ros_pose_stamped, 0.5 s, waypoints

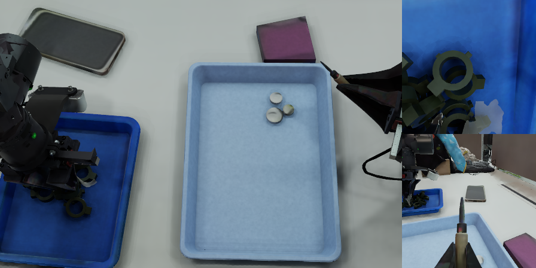R 461 -178 120, 33 95 0, 94 -33 -3, 10. L 372 185 30, -9 -27 -96, -20 -94 28, 26. Camera 12 -18 860, 46 3 -89, 0 -100 -3
right_pose: {position: {x: 0.4608, y: -0.1785, z: 0.1202}, orientation: {x: -0.583, y: -0.402, z: -0.568, w: 0.419}}
right_gripper: {position: 0.0098}
left_pose: {position: {x: 0.3718, y: 0.1853, z: 0.0305}, orientation: {x: 0.984, y: -0.107, z: -0.032, w: 0.140}}
left_gripper: {position: 0.0260}

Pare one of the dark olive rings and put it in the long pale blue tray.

right_pose: {position: {x: 0.4559, y: -0.1528, z: 0.1176}, orientation: {x: -0.574, y: -0.415, z: -0.559, w: 0.432}}
right_gripper: {position: 0.0000}
left_pose: {position: {x: 0.3733, y: 0.1863, z: 0.0540}, orientation: {x: 0.984, y: -0.102, z: -0.025, w: 0.144}}
left_gripper: {position: 0.0000}
